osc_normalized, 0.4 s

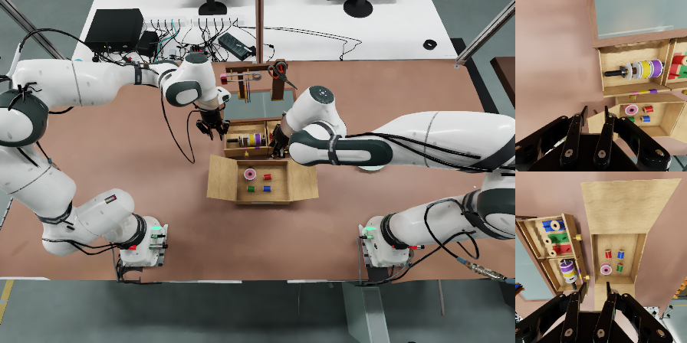R 297 -40 221, 0 32 -95, -100 1 0, 46. L 388 197 171, -22 -2 -98, -6 -100 3, 38. Camera -110 8 1027, 37 1 -93, 0 -100 -1

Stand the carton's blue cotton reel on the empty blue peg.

[0.003, 0.001, -0.001, 0.000, 0.000, 0.000, -0.03, 0.073, -0.070, -0.048, -0.056, -0.189, -0.404, 0.14]
